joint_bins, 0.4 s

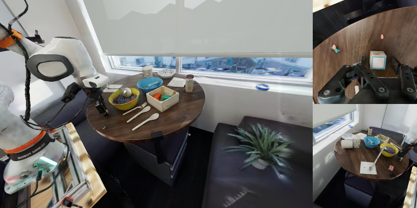R joints -9 -30 -5 -172 -3 143 9, 296 -66 25, 0 0 -100, 34 94 0, 56. Camera 215 -587 373, 52 60 -60, 70 -71 -10

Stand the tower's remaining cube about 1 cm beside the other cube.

128 128 127 128 128 129 127 37
